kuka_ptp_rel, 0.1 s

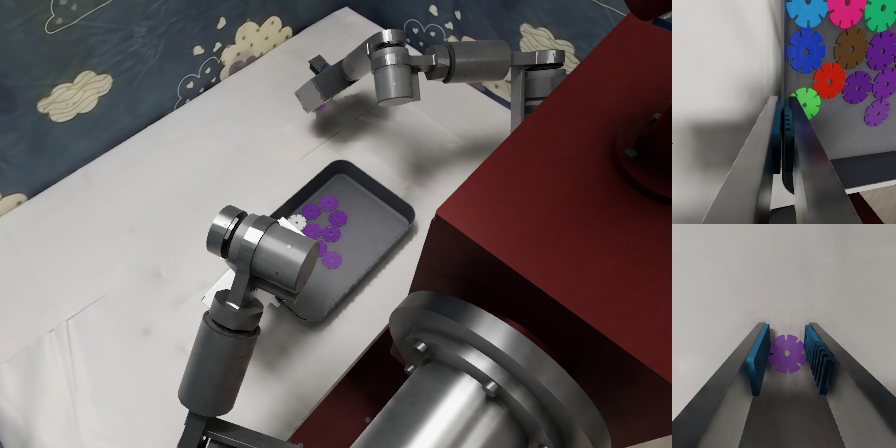R joints 140 -88 30 72 12 -80 -119, 547 -224 16, 59 -5 -81, -10 -100 0, 28. L joints -106 -95 154 -120 -13 120 -74, 292 127 30, 9 -17 -98, 1 -99 17, 2. Camera 18 290 761, 35 -38 -86, -74 -68 0

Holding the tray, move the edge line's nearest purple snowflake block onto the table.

R: GRIP(27.0)
L: GRIP(0.0)
